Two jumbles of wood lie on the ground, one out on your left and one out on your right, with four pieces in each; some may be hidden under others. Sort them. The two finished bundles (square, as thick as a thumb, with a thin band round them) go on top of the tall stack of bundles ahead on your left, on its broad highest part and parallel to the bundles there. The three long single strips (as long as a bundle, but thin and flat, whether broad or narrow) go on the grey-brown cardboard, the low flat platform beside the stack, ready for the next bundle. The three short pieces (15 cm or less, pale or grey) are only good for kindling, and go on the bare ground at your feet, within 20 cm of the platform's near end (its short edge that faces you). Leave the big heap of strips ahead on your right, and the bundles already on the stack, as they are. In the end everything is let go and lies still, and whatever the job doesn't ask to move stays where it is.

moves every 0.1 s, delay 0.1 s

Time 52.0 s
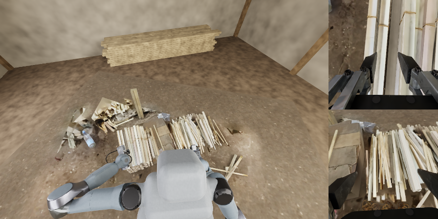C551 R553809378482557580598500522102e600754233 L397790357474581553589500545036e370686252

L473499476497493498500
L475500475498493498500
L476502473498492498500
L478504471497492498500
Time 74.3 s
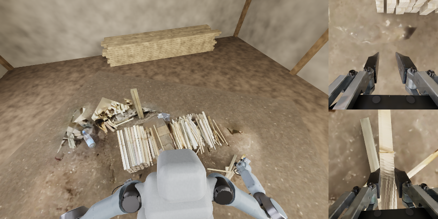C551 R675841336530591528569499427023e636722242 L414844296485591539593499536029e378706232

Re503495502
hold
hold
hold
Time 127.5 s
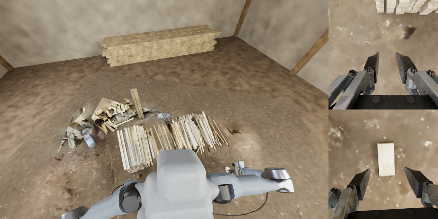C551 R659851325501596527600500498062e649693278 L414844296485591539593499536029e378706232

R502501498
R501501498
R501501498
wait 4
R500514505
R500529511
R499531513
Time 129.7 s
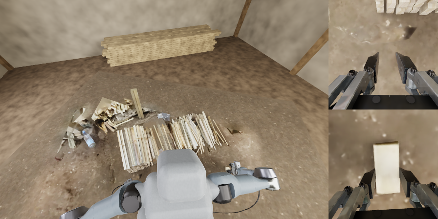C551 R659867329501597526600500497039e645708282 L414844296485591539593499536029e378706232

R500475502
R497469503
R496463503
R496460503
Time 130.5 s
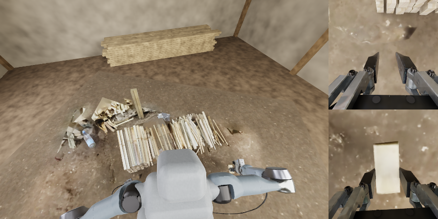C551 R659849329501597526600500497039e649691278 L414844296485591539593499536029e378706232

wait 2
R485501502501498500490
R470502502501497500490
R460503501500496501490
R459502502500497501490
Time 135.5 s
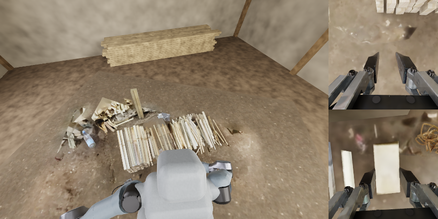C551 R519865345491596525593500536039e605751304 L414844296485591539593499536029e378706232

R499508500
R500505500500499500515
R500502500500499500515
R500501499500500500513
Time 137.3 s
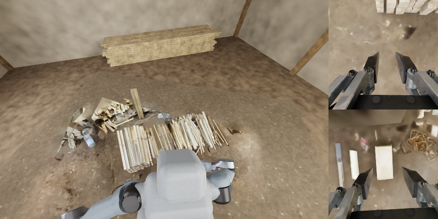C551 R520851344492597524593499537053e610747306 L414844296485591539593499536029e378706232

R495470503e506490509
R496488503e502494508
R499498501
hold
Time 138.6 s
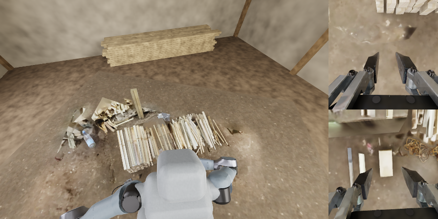C551 R519841345491596525593500537053e612744308 L414844296485591539593499536029e378706232

hold
hold
hold
hold
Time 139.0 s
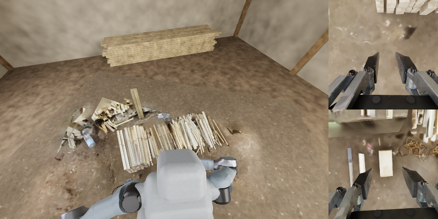C551 R519841345491596525593500537053e612744308 L414844296485591539593499536029e378706232

hold
hold
hold
hold
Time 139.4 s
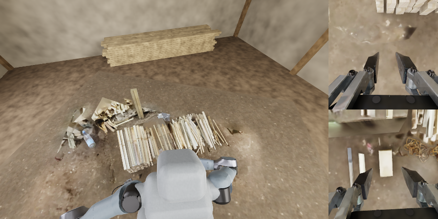C551 R519841345491596525593500537053e612744308 L414844296485591539593499536029e378706232

done
